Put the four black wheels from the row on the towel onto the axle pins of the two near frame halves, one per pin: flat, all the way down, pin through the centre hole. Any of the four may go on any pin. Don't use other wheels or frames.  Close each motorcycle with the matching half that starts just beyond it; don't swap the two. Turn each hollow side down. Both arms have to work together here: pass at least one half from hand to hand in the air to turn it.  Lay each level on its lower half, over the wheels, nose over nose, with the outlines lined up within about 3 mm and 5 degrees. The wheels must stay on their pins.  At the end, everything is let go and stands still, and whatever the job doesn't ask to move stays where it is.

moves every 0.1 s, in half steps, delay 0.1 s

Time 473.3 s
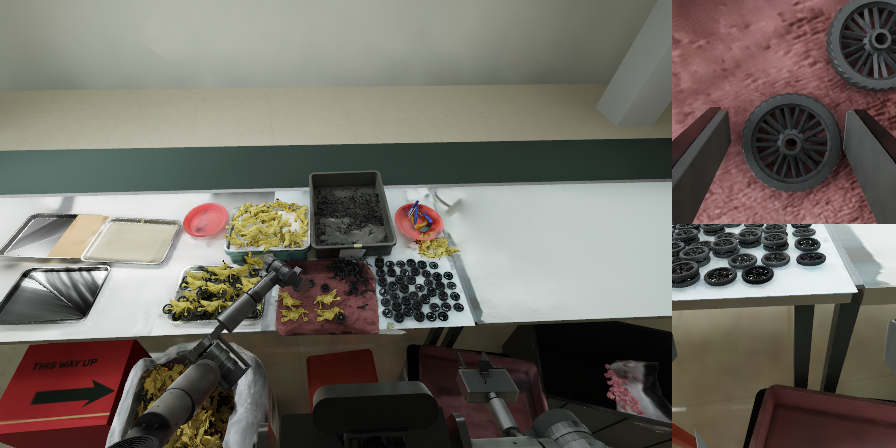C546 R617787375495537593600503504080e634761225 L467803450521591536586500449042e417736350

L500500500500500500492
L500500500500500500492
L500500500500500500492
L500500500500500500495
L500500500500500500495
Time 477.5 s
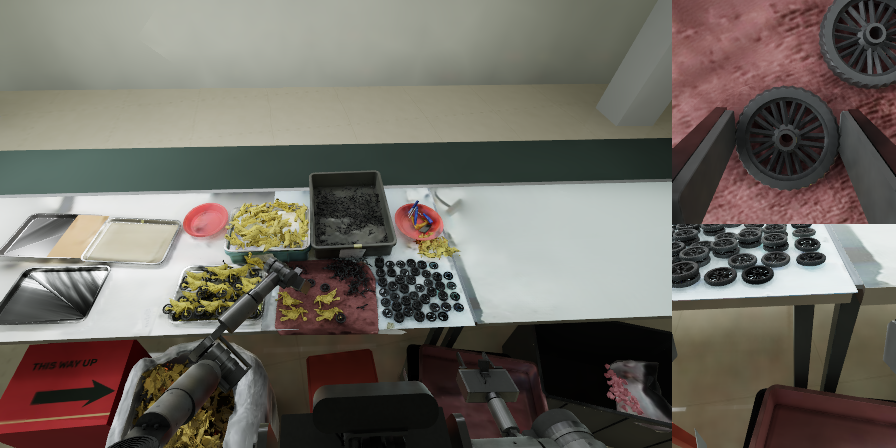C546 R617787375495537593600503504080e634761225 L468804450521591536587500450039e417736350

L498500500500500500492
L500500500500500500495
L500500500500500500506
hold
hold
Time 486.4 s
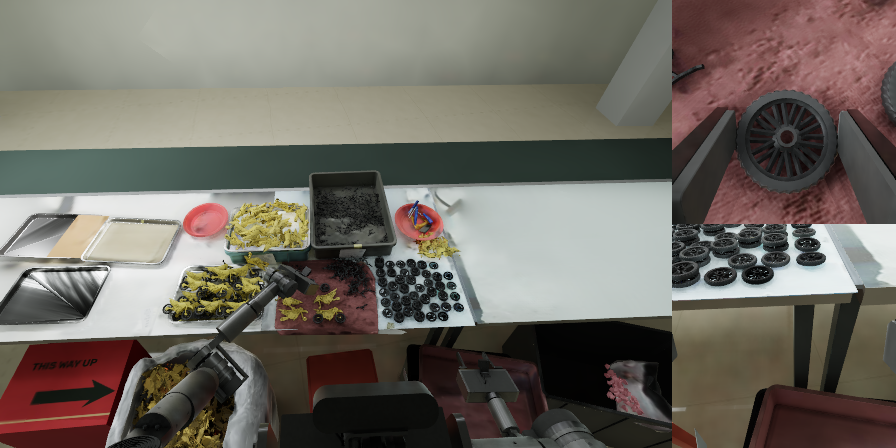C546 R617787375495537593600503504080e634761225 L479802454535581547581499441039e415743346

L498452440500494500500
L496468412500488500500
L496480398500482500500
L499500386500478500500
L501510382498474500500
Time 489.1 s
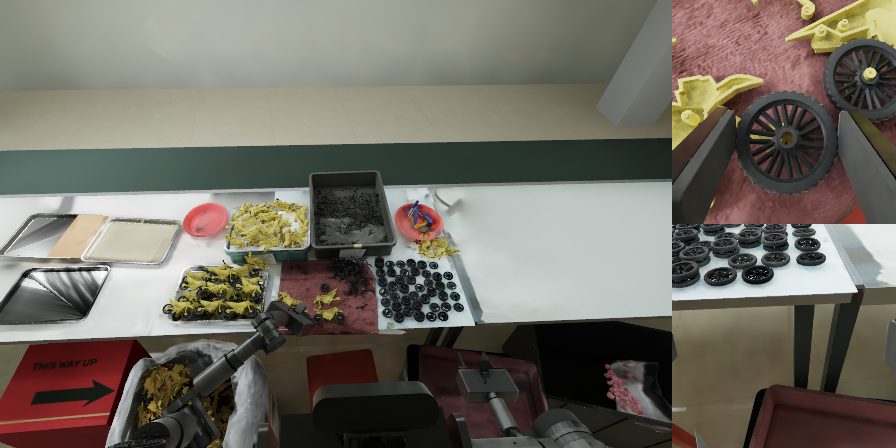C546 R617787375495537593600503504080e634761225 L478800413536580548581499441039e399764321

L498508500500508500500
L498504500
L498502502
hold
hold
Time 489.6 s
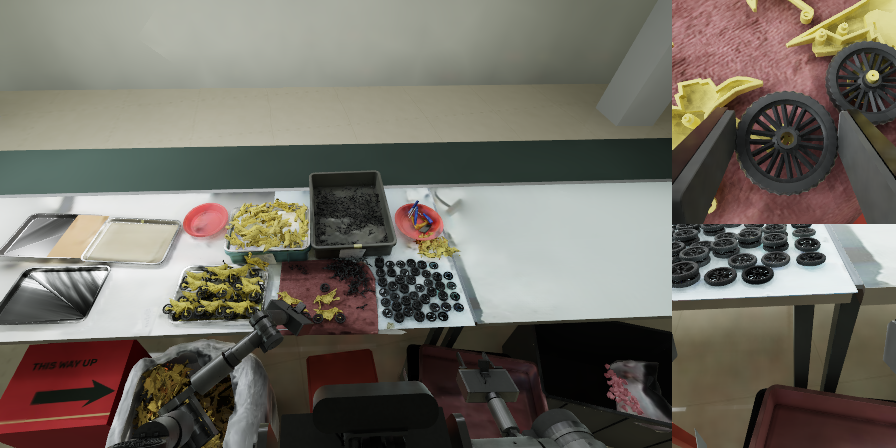C546 R617787375495537593600503504080e634761225 L477800414538579548579499438039e397763321

hold
L498500502500504500500
L498498504500510500500
L496498506500512500500
L494500506500512500500
L496502504500508500500
L496502502500506502500
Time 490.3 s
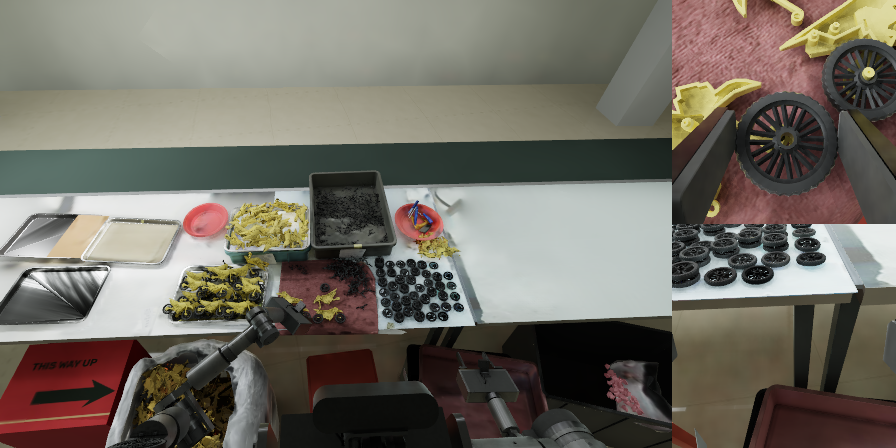C546 R617787375495537593600503504080e634761225 L477800415542579544573499431039e394761323

hold
hold
hold
hold
L500500502500506500500
L500498502500510500500
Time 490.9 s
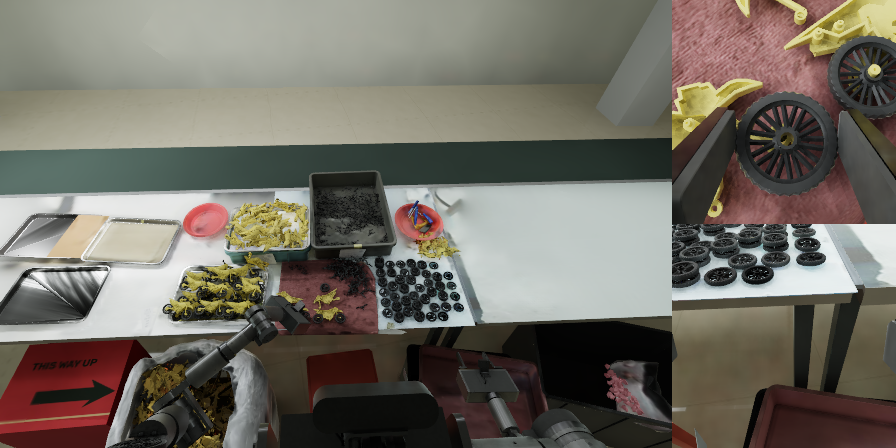C546 R617787375495537593600503504080e634761225 L477800415543580543571500429039e393760324

L498498506500510500500
L498498506500510500500
L498500504500510500500
L498502502500508500500
hold
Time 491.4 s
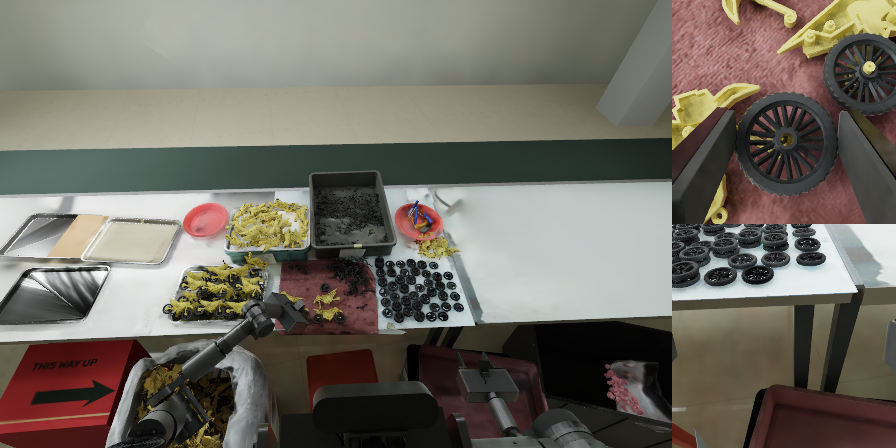C546 R617787375495537593600503504080e634761225 L477800416547580538564499423039e391757327

hold
hold
hold
L498500502500504500500
L498498504500510500500
L498498504500512500500
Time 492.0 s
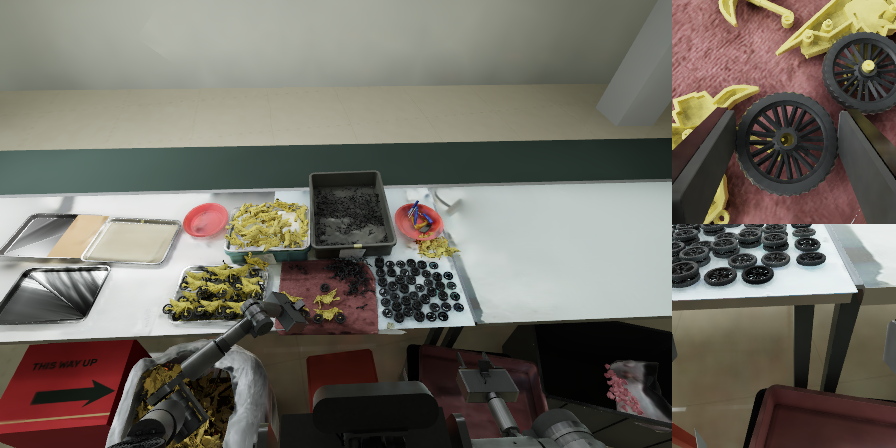C546 R617787375495537593600503504080e634761225 L477800416548579536561499421039e390756327

L498498504500512500500
L498500502500508500500
L498502502500506500500
hold
hold
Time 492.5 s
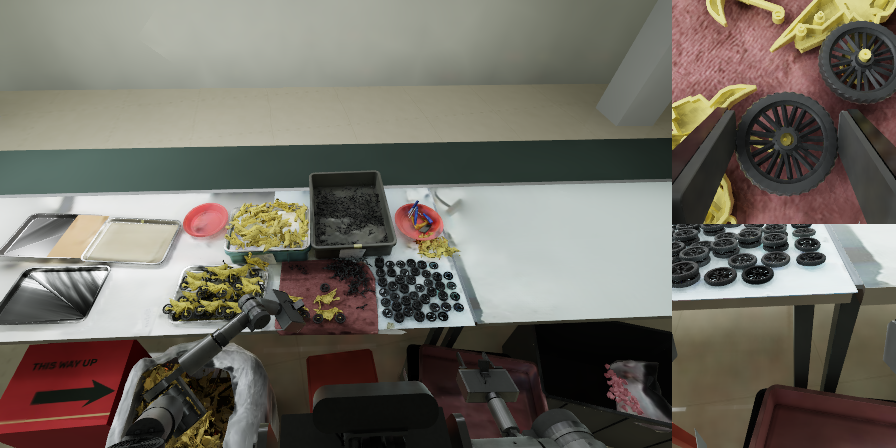C546 R617787375495537593600503504080e634761225 L477801416551580532554499416039e389754329

hold
hold
L500498500500500500514
L500498500500500500507
hold
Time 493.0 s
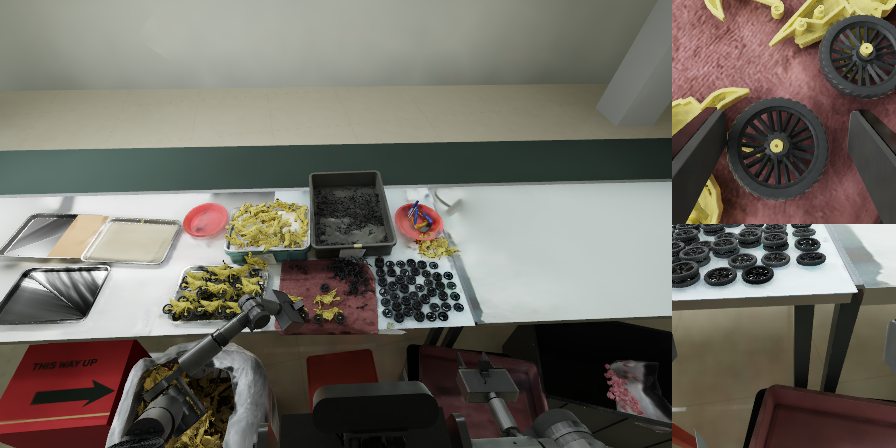C546 R617787375495537593600503504080e634761225 L477801416551580532554499416047e389754329

hold
hold
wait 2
L500486502
L502472502
L516464529500502502500
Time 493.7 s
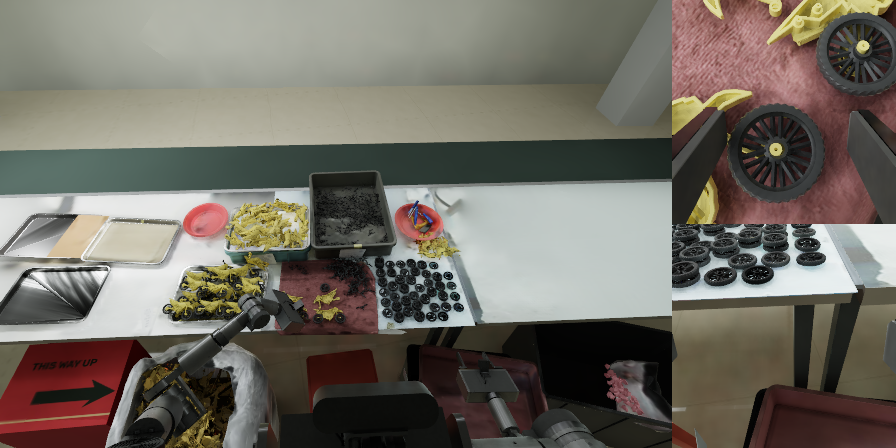C546 R617787375495537593600503504080e634761225 L477800415551580531554499416047e390752331

L527464554500504504500
L543468581500512504500
L554478598500520506500
L558484606500526506500
L560490606500532506500
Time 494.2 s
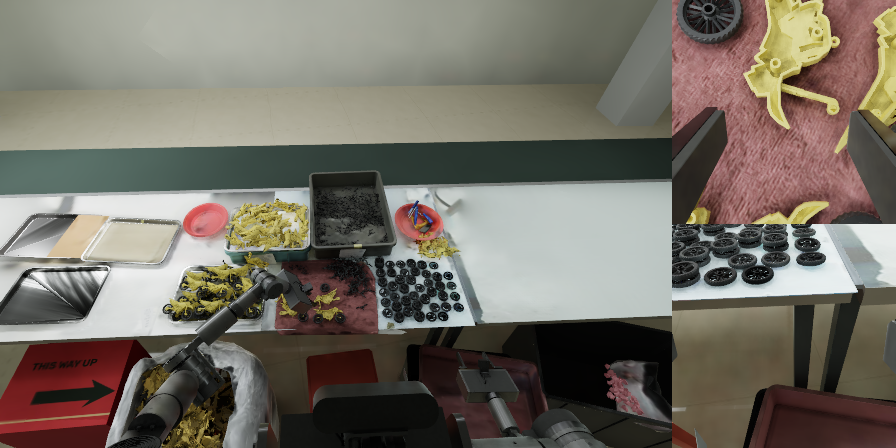C546 R617787375495537593600503504080e634761225 L484796432550583524543500410047e404738346

L552492591500524504500
L554486569506512502500
L536486532506504502500e609396521
L522486503e544458505
L500496502e514494499
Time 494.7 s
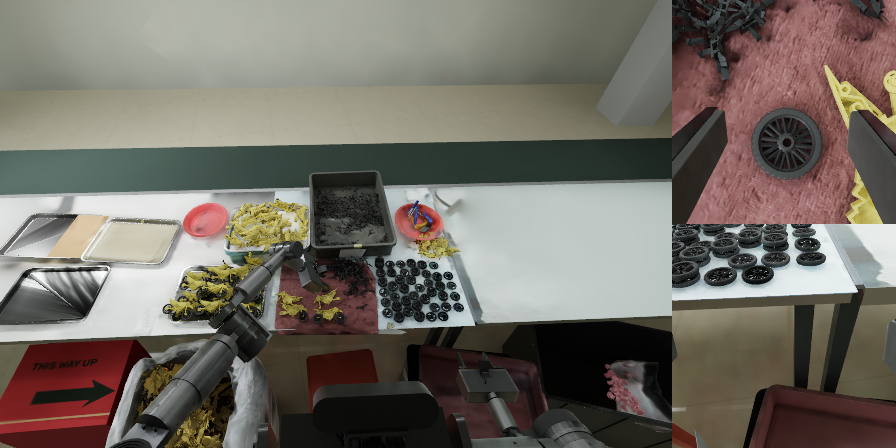C546 R617787375495537593600503504080e634761225 L495794449551584519529504404047e434709360

Le510502497
hold
hold
L500522498500494500500
L500544498500488500500
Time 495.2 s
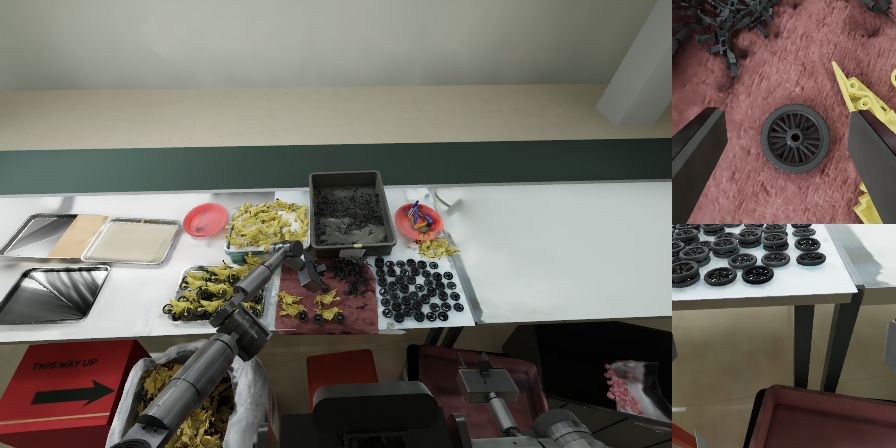C546 R617787375495537593600503504080e634761225 L494795450550584520530504405047e434709360

L500540494500490500500
L498526494e469548490
L492518496
L502504498
hold
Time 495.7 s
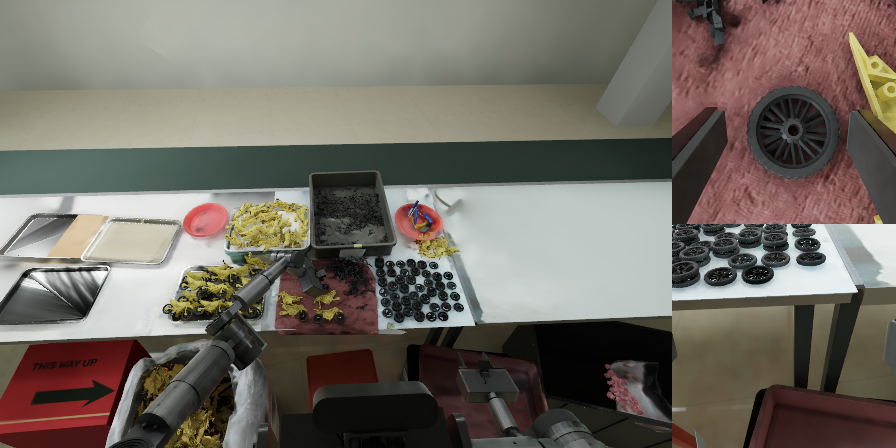C546 R617787375495537593600503504080e634761225 L494801449549584522535504407047e431717359

hold
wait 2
L502504500500494500500
L504510500500488500500
L500514496500490500500
L496514496500490500500
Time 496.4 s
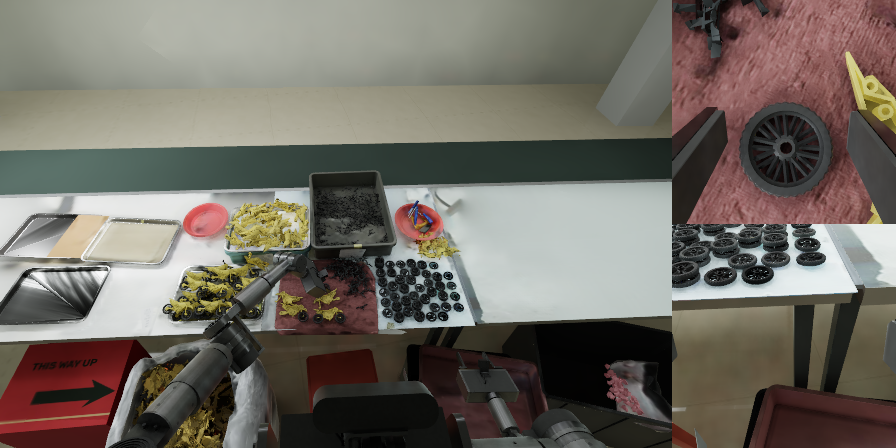C546 R617787375495537593600503504080e634761225 L496801449548584525540504408047e429720358

L496510498500492500500
L498510498500494500500
L498504500500496500495
L498502500500500502495
L498502500500500502492
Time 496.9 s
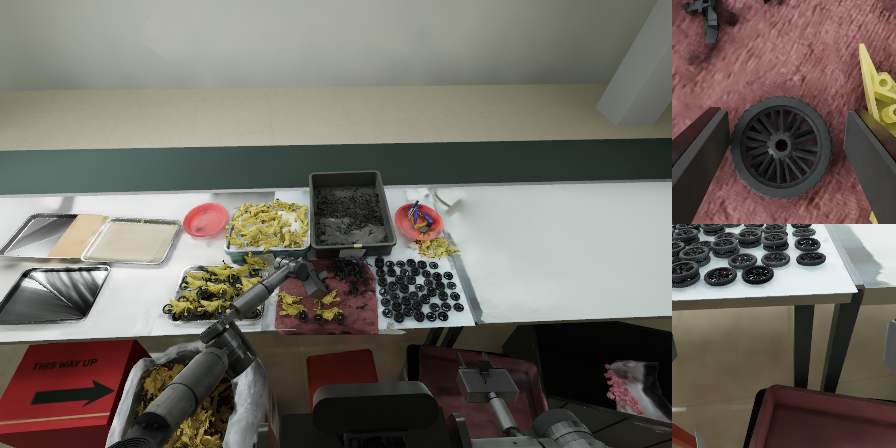C546 R617787375495537593600503504080e634761225 L496803449547584527545504411044e426724356

L500500500500500500492
L500500500500500500492
L498500500500500500492
L500500500500500500495
L500500502500500500506
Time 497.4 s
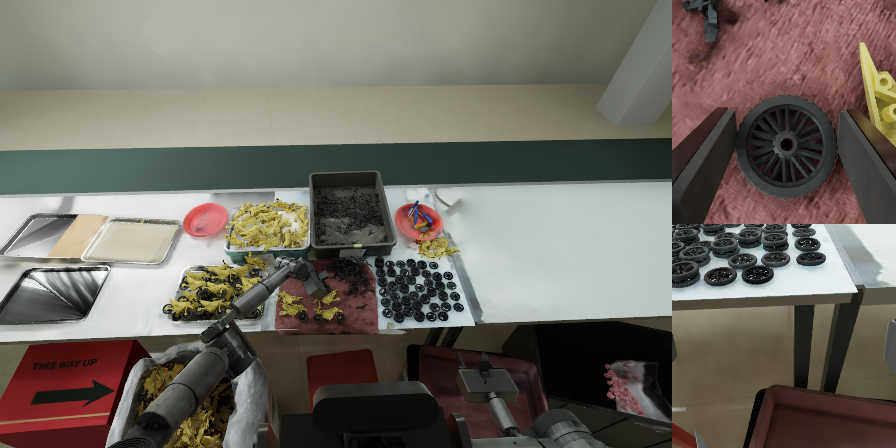C546 R617787375495537593600503504080e634761225 L495803449547584527545504411039e426724357

hold
hold
hold
hold
L500500500500500500514
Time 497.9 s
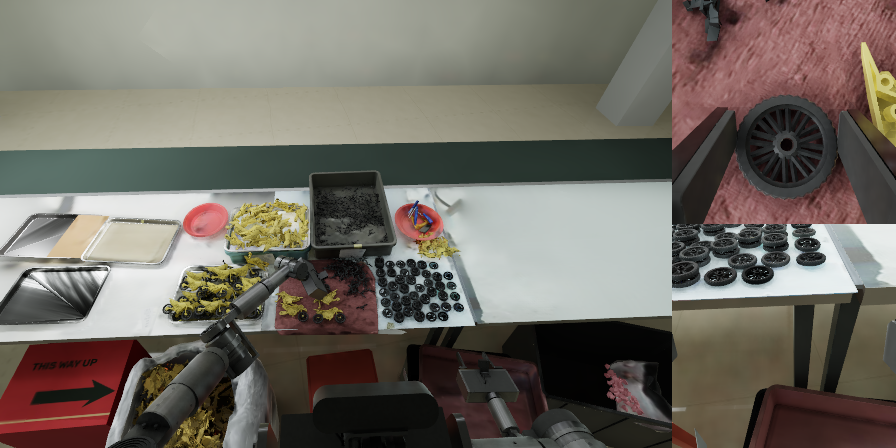C546 R617787375495537593600503504080e634761225 L495803449547584527545504411039e426723357

L500500500500500500506
hold
hold
hold
hold
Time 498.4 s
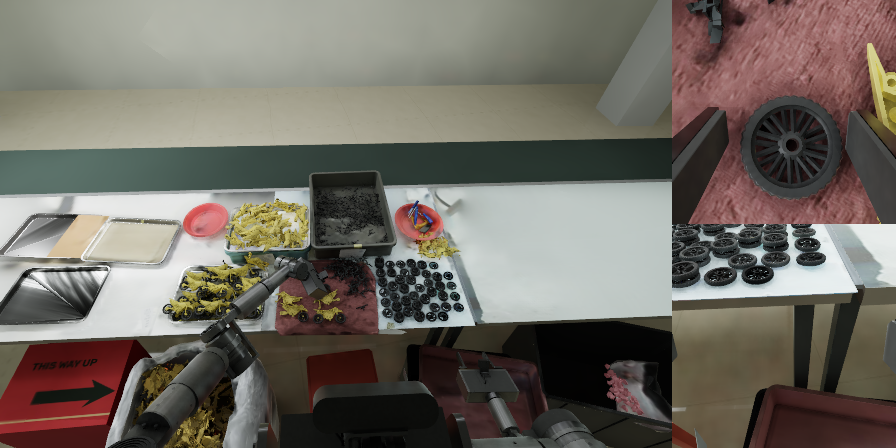C546 R617787375495537593600503504080e634761225 L495803449547584528545504411046e425724356

hold
L500488500
L500476500
L498472494500476496500
L497472488499454492500
L493494482500460492500
L493502490502468492500e488570461
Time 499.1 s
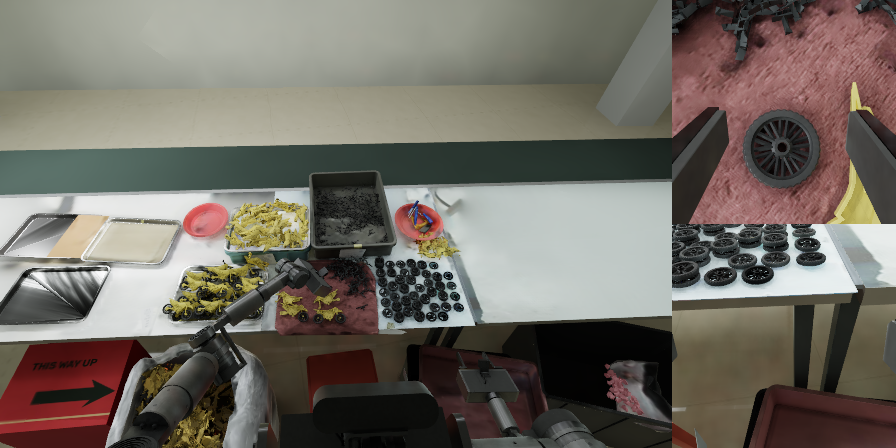C546 R617787375495537593600503504080e634761225 L496797448543582537564501423046e418729354

L496512498500488496500e512550473
L506520500498506496500
L504512506500506498500
L500504506502502500500
hold
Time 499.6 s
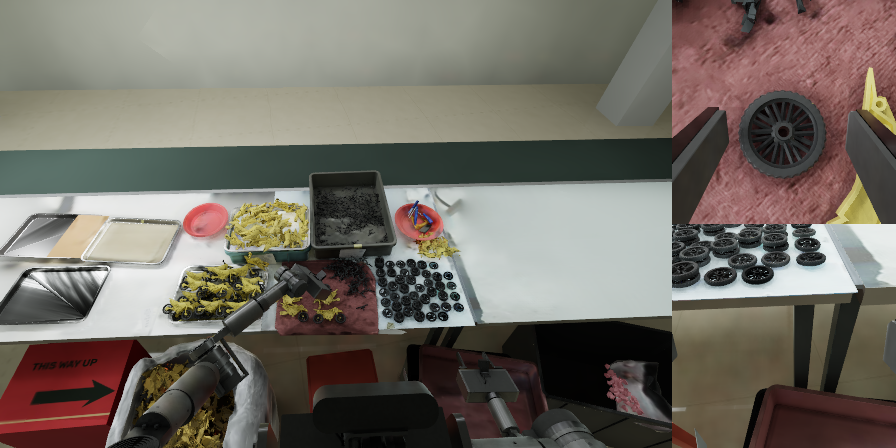C546 R617787375495537593600503504080e634761225 L494800448543581540568500427046e417737350

hold
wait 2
L502506502500504500500
L502514504
L502514504500504500500
L502512502500506500500
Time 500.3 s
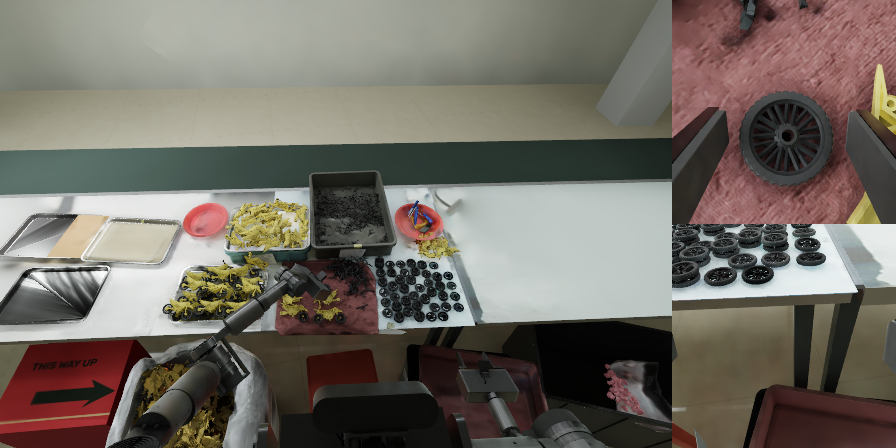C546 R617787375495537593600503504080e634761225 L495802448544581539566500425046e418736350

L500508502
L500506502500504500500
L500504500500502500495
L500502500500500500495
L500500500500500500492
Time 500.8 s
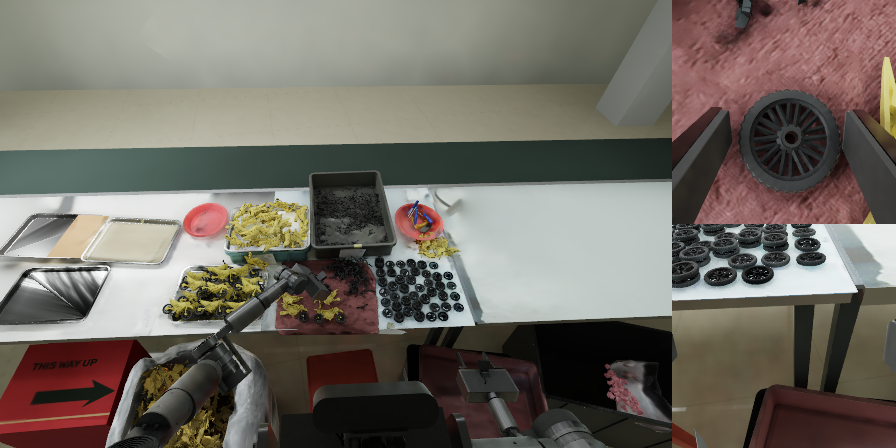C546 R617787375495537593600503504080e634761225 L495803449545581538564501423043e419735351

L500498500500500500492
L500500500500500500492
L500500500500500500495
L500500500500500500495
L500500500500500500506
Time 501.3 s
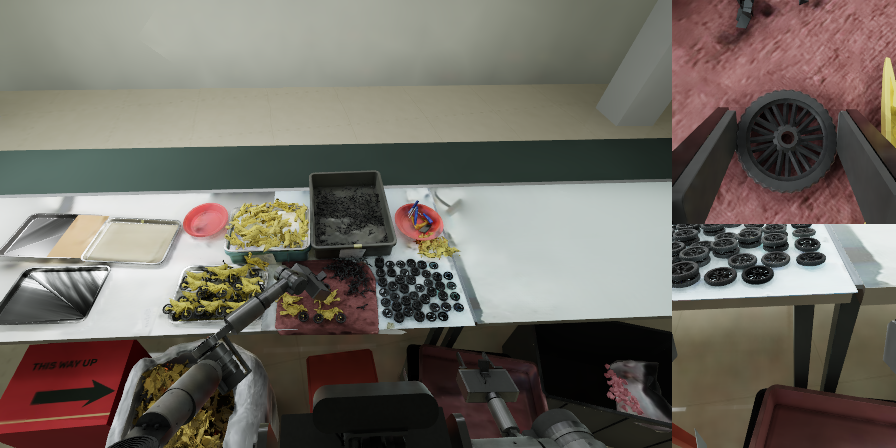C546 R617787375495537593600503504080e634761225 L495803449545581538564501423038e419735351

hold
hold
hold
L496484498
L492468496
L464458474500496500500
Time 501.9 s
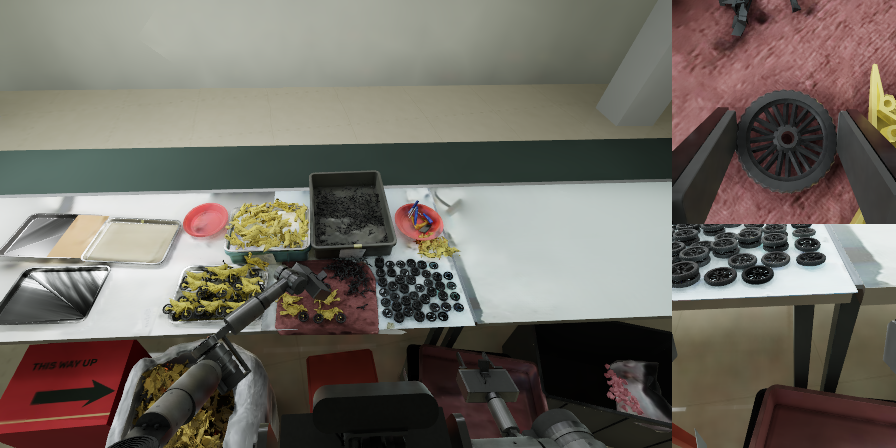C546 R617787375495537593600503504080e634761225 L495801448545581538564500423038e417736350

L437454450500494500500
L410470434500502500500
L400482426500510500500e391538445
L393494423500520500500e391528443
L393504421500528500500
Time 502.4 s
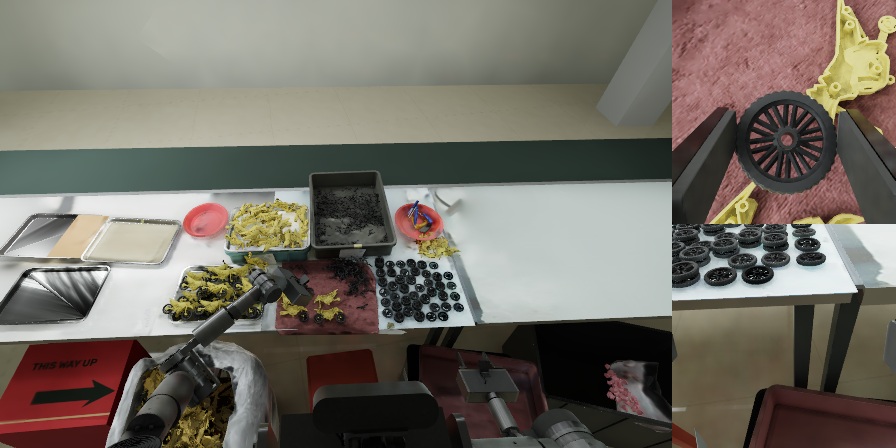C546 R617787375495537593600503504080e634761225 L478791434547580536560500420038e395742342

L390506427498526502500
L396506431498524502500
L431510458500500500500
L461518480500476500500
L491524485500464500500
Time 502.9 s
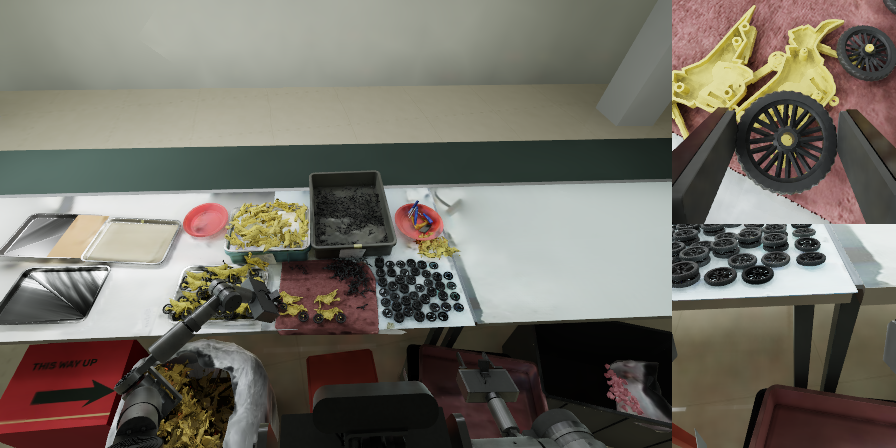C546 R617787375495537593600503504080e634761225 L456792419551581530550500414038e374743330

L501526490498456500500e525560457
L507522488498466500500e532554466
L511516491500476500500
L506510494500486500500
L506508494500492498500
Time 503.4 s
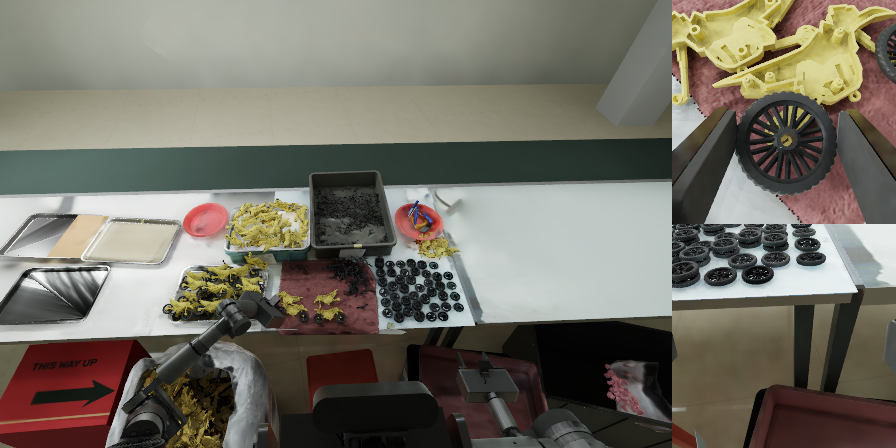C546 R617787375495537593600503504080e634761225 L455797418540581544574500433038e378754322

L502504498
L502502496
hold
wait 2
L498502508500492500500
L497504516500484500500
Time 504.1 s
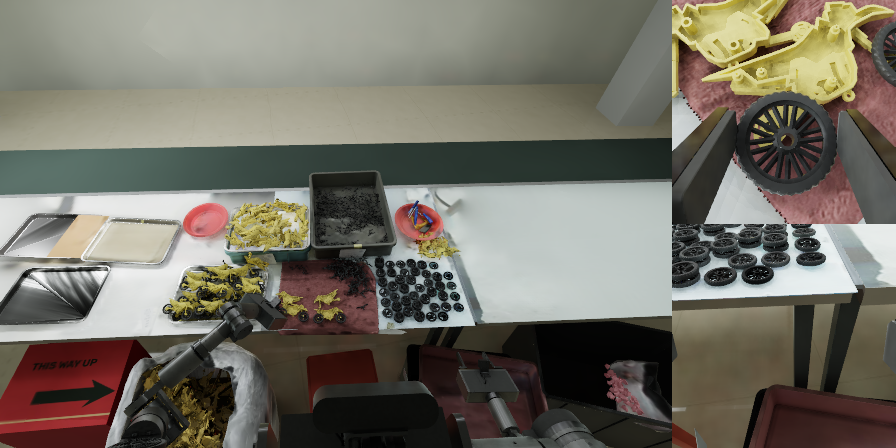C546 R617787375495537593600503504080e634761225 L455797418538580546577500436038e379755321

L501502512500488500500
L502502506
hold
hold
hold
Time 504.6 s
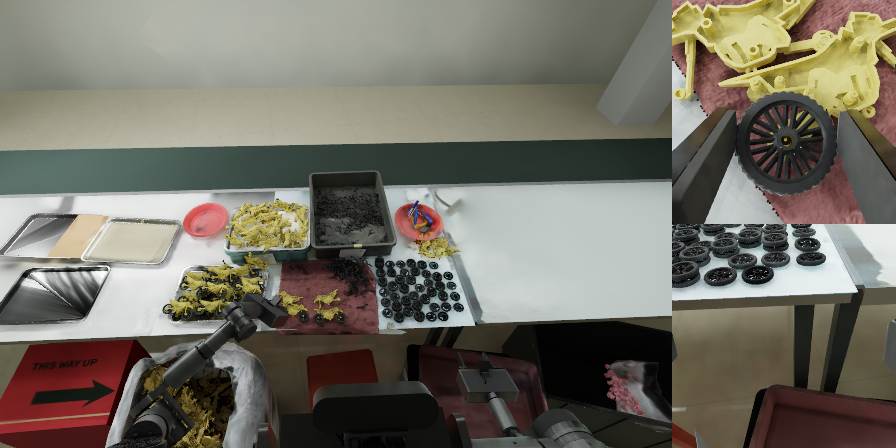C546 R617787375495537593600503504080e634761225 L455798419535580548581500441038e382757321

hold
L502500502500496500500
L502502502500494500500
L504504500500490498500
L502506498500484500500
L502510496500480500500
L504510498500478500500
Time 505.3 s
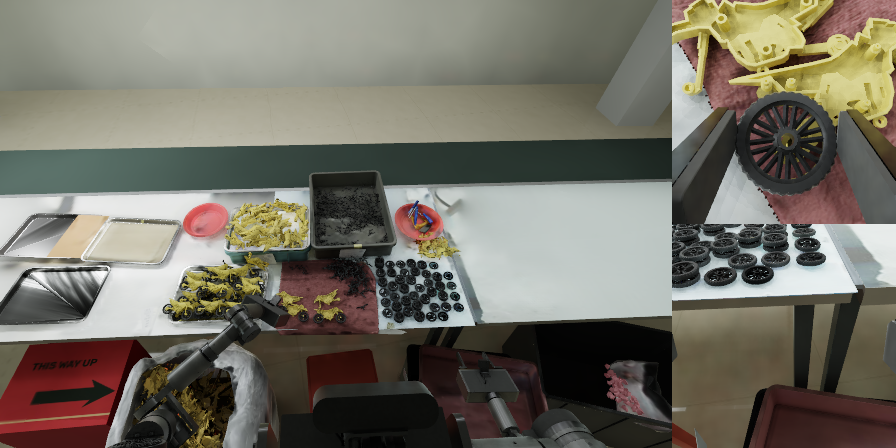C546 R617787375495537593600503504080e634761225 L454799420530580552586500449038e385759320

L504506498498488500500
L506502498
hold
hold
hold
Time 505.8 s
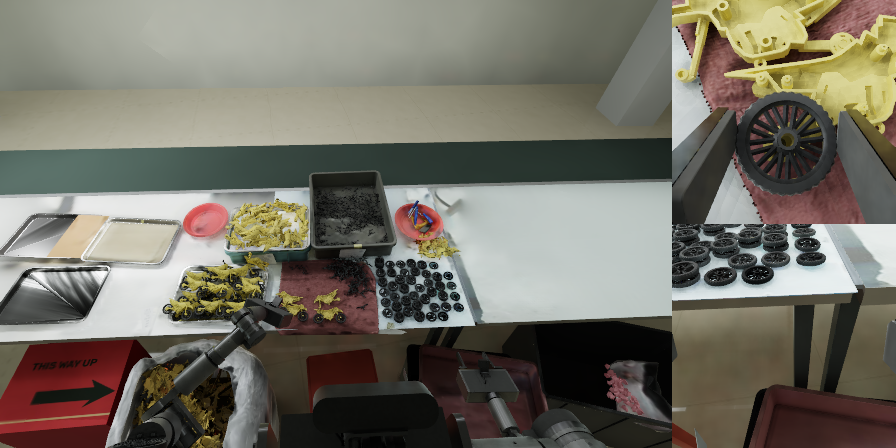C546 R617787375495537593600503504080e634761225 L455800420527580553590499456038e388762319

L496500500500494500500
L496498502500490500500
L498498502500490500500
L500500500500488500500
L500502498500490500500
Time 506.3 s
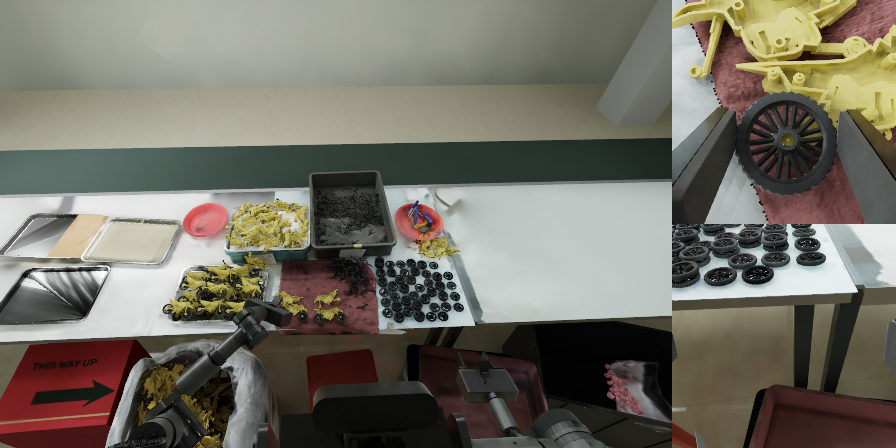C546 R617787375495537593600503504080e634761225 L454799420523581555592500462038e390763318

L502502498500494498500
hold
hold
hold
hold
L500500500500498500514
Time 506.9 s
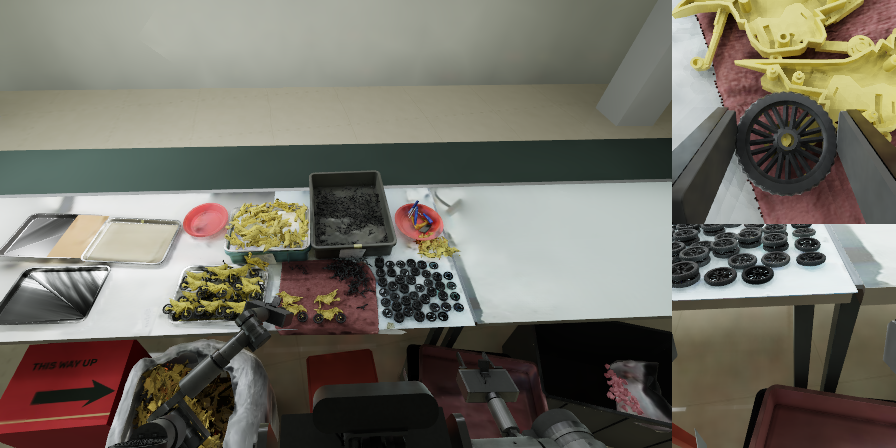C546 R617787375495537593600503504080e634761225 L454800420521581555594499465038e392764318

L500500500500498500507
hold
hold
hold
hold
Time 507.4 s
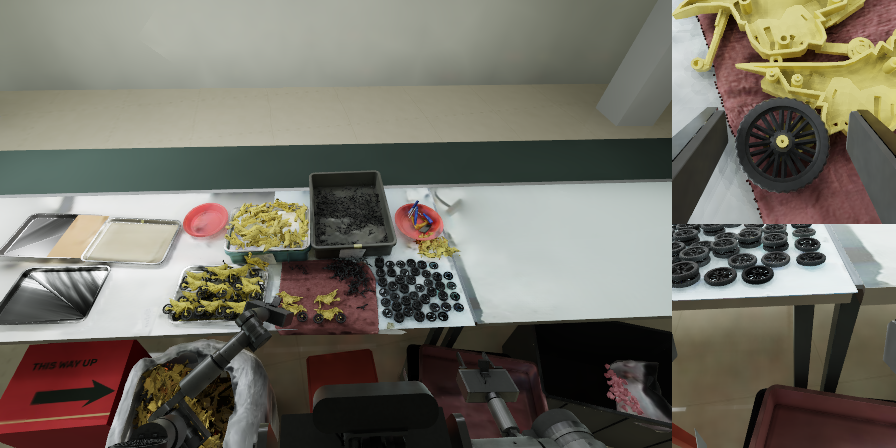C546 R617787375495537593600503504080e634761225 L454800420521580556594499466046e392763318

hold
L500484500500502500500
L500468502500504500500
L508470500496534508495
L516478499491562515495
L510480505489576519492
L514480505487584521492
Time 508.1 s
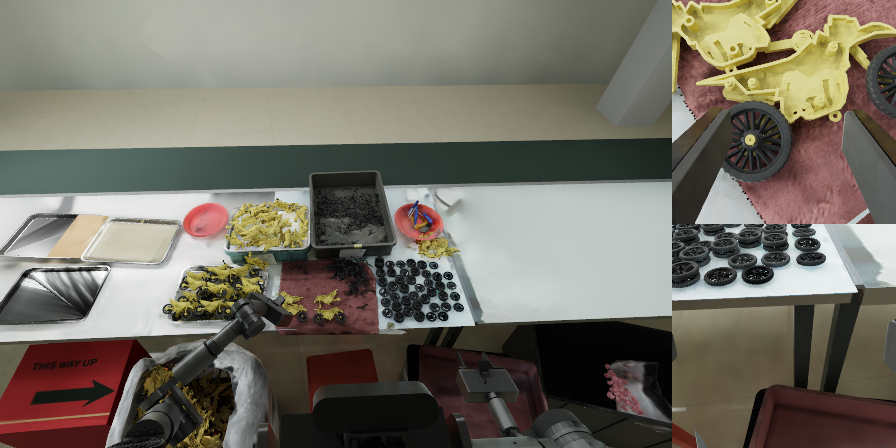C546 R617787375495537593600503504080e634761225 L458796417532586541578501437041e387754327

L514480507487586523492
L518478507487586521492
L519484509489574517492e567428574
L519492511493562514492e577450557
L522506507498542504494
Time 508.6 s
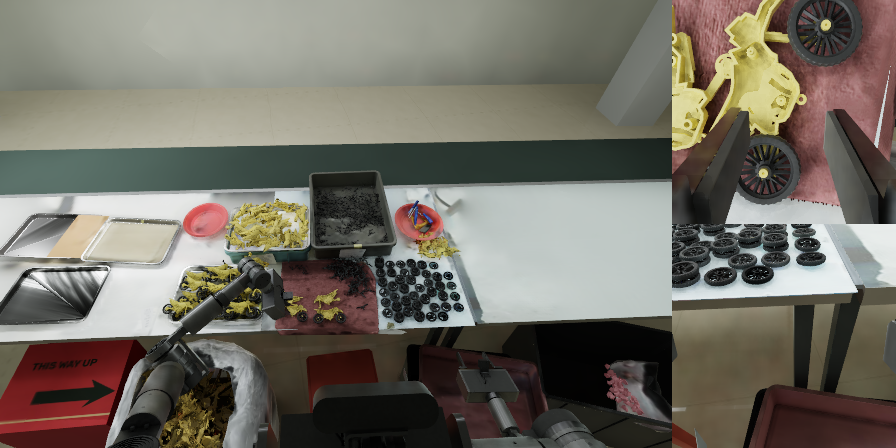C546 R617787375495537593600503504080e634761225 L462794417531595504511501401027e392732348

L514518507500526500500
L504518504500516500500
L502510502500508500500
L502504502
Le506508496
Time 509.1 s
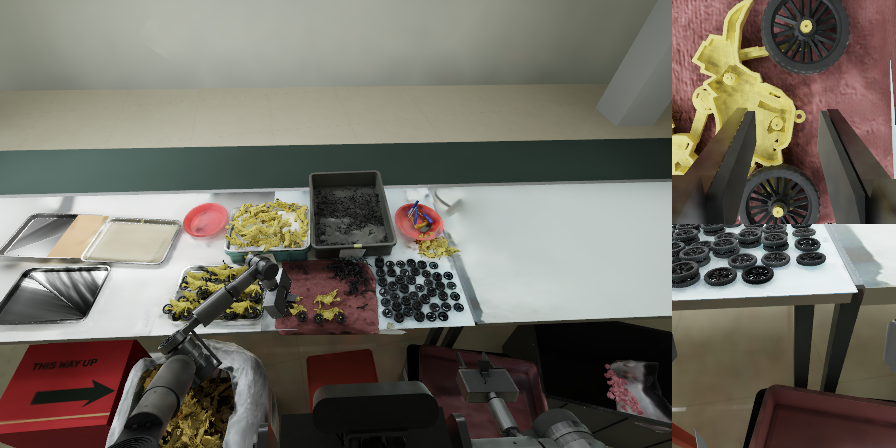C546 R617787375495537593600503504080e634761225 L464798418530595497492499400024e399729352

Le504508496
hold
hold
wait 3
L500508498500506500500
L502516496500512500500
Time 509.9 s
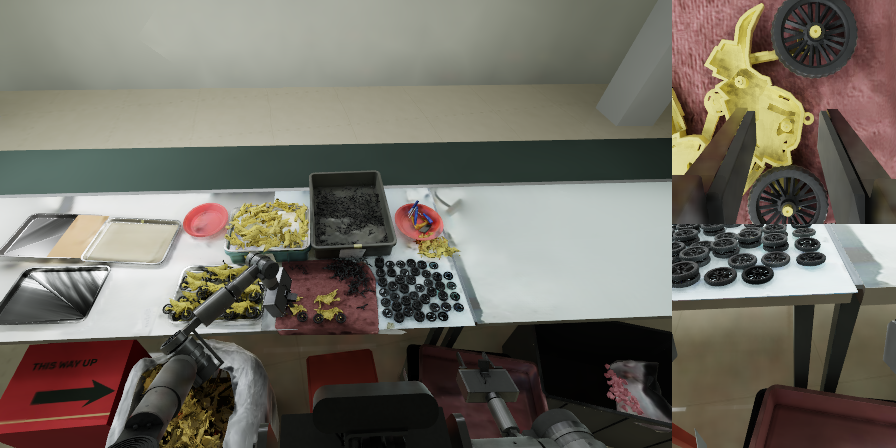C546 R617787375495537593600503504080e634761225 L464798418531595498491500400024e400730352

L502518496500512500500
L502518496500512500500
L500514498500510500500
L500510500500506500500
L500504500500502500495
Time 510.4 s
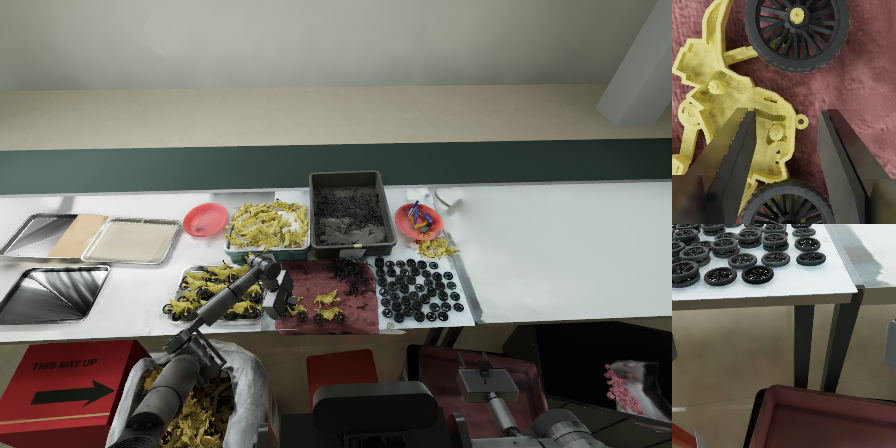C546 R617787375495537593600503504080e634761225 L464802418530595494480500402023e402730352

L500502500500500500495
L500502500498500500494
L500500498498500500494
L500500500500500500494
L500502500500500500494
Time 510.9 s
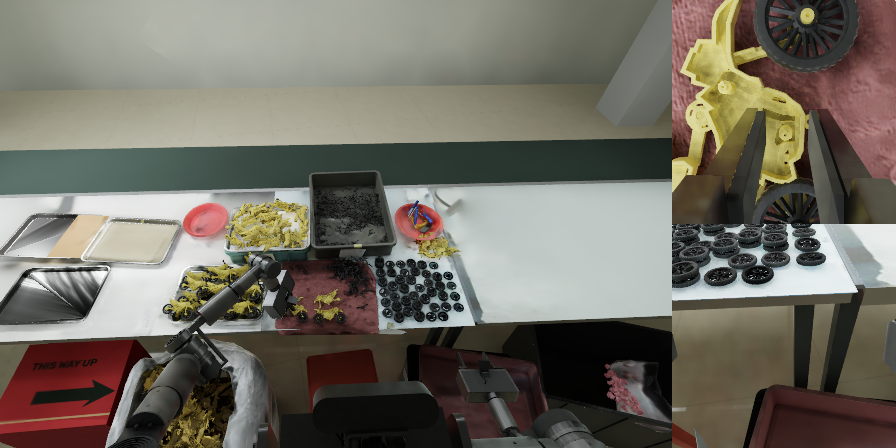C546 R617787375495537593600503504080e634761225 L465802418530595494479501402015e403729352

L500502498500500500495
L500500500
hold
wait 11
L500500498500496500500
L500500496500492500500
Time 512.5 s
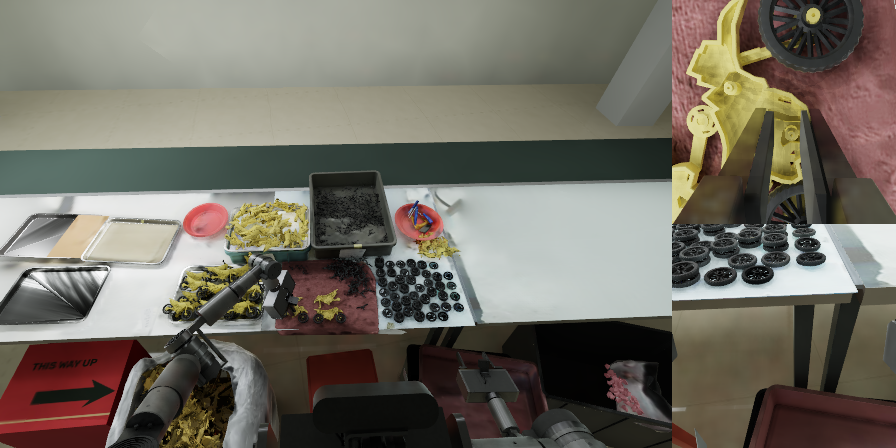C546 R617787375495537593600503504080e634761225 L465802418531595495479501402010e403730352

L498502494498490500500
L500500494498488500500
L502500494500488500500
L502500494500490500500
L500502494500490500500
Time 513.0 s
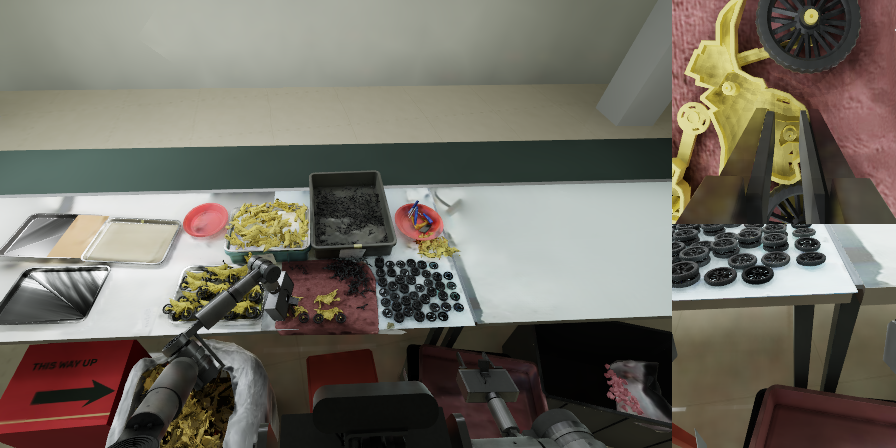C546 R617787375495537593600503504080e634761225 L465802417531595497488501401009e401732350

L500500496500490500500e499518488
L500500494500490500500e499518488
L504500494500494500500
L502502496500494500500
L502500496500490500500
